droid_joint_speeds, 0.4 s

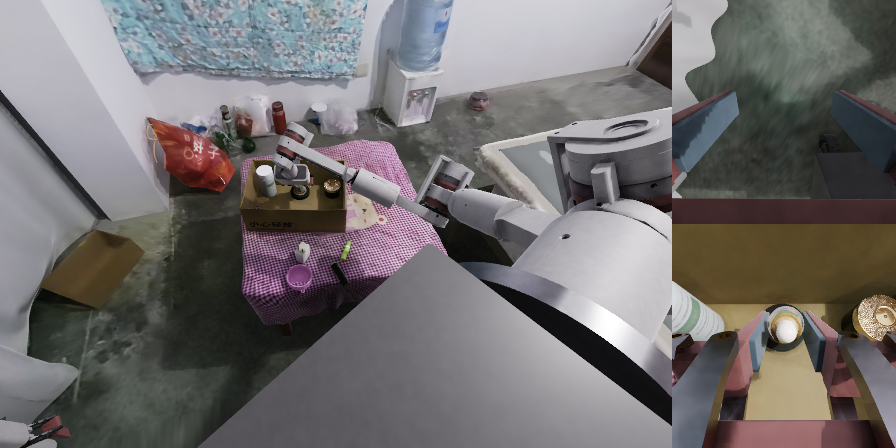R joints 141 -67 -128 -72 10 90 64, 711 -439 63, 44 -41 -80, -68 -73 0, 30. L joints -100 -85 105 -96 -8 103 -16, 536 386 -43, 2 -2 -100, -1 -100 2, 78. Torso joints 291. Base. Head -42 51. Camera 99 -38 781, 45 -41 -79, -67 -74 0

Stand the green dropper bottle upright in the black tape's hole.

[0.00, -0.01, 0.00, 0.03, -0.01, -0.02, 0.00, 0.76, 0.00, 0.00, 0.00, 0.00, 0.00, 0.00, 0.00, 0.00, 0.000, 0.000, 0.000, 0.000, 0.00, 0.00]
